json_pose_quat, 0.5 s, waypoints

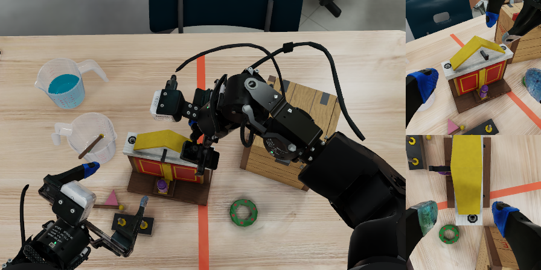R 310 24 185, 9 41 -91, 98 -19 2, 56. L 220 130 222, 80 -53 -26, -56 -83 -3, 92. Camera 1 2 865, 43 0 -90, 0 -100 0
{"right": {"position": [0.310, 0.024, 0.185], "rotation": [0.130, -0.752, -0.624, -0.169], "gripper": 0.056}, "left": {"position": [0.220, 0.130, 0.222], "rotation": [0.167, 0.757, -0.241, 0.584], "gripper": 0.092}}

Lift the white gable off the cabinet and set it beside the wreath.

{"right": {"position": [0.311, 0.030, 0.184], "rotation": [0.135, -0.748, -0.631, -0.158]}}
